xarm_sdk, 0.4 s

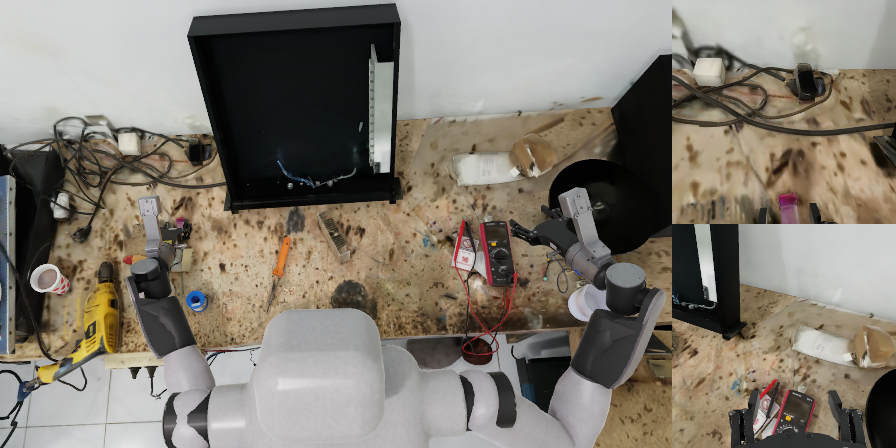R 363 -433 283, 75 29 -59, 35 -94 -1, 70. L 494 401 39, 74 2 -67, 2 -100 0, 44. Camera -15 -11 1312, 36 -1 -93, -6 -100 -2
right.set_servo_cartesian([362.9, -433.0, 282.9, -178.6, -53.7, 19.4])
right.set_gripper_position(850)
left.set_servo_cartesian([494.1, 401.2, 39.5, -179.6, -47.7, 1.0])
left.set_gripper_position(533)

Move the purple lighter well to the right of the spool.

left.set_servo_cartesian([497.5, 401.0, 29.3, -179.4, -47.7, 3.5])
left.set_gripper_position(526)
